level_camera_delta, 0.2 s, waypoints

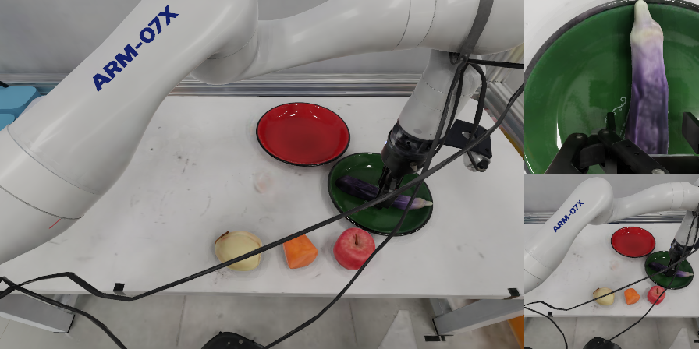R 261 502 343, 0 100 0, -42 0 -91, 64. Camera 526, 0 78 62, 100 0 0

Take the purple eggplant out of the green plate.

R500505501500500500460
